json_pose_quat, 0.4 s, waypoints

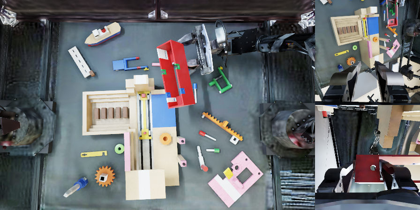R 228 -58 143, -19 97 11, -98 -19 -5, 46. L 0 247 394, -2 -50 -87, -6 -86 50, 26. Camera 0 1 699, 12 0 -99, 1 -100 0
{"right": {"position": [0.228, -0.058, 0.143], "rotation": [0.487, -0.525, 0.411, 0.564], "gripper": 0.046}, "left": {"position": [0.000, 0.247, 0.394], "rotation": [0.260, 0.965, -0.029, -0.003], "gripper": 0.026}}

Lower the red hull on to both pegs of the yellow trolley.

{"right": {"position": [0.237, -0.061, 0.144], "rotation": [0.515, -0.516, 0.407, 0.550], "gripper": 0.000}, "left": {"rotation": [0.259, 0.965, -0.030, -0.003]}}
